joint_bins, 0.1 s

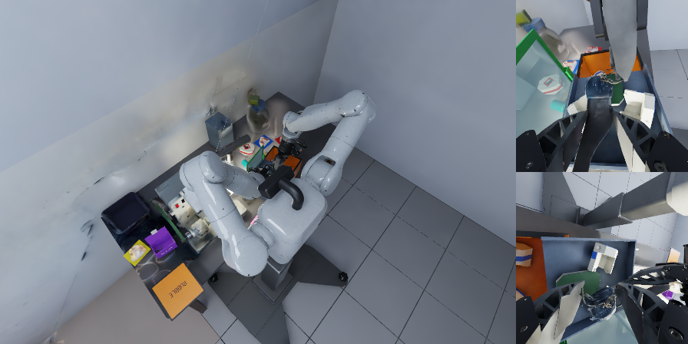R joints -98 34 66 -118 -64 -47 -30, 256 -274 190, -10 51 -86, -16 84 52, 45. L joints -37 -99 43 -121 -119 -11 26, 271 -203 179, 28 -67 -69, -96 -18 -21, 34. Camera -181 348 1260, 38 -41 -83, -72 -69 1

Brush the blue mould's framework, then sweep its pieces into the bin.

128 128 128 128 128 128 128 109 128 127 126 126 127 128 131 100
